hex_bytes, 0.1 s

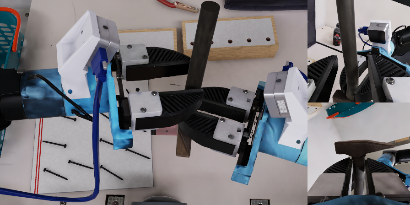R 14 465 177, -94 6 35, -35 -35 -87, 20. L 14 408 191, 97 19 14, 19 -28 -94, 44. Camera 708, -7 93 37, 100 7 0

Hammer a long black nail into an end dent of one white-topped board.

8017F97F88037FD812FFF7F67E877386F81984A87B
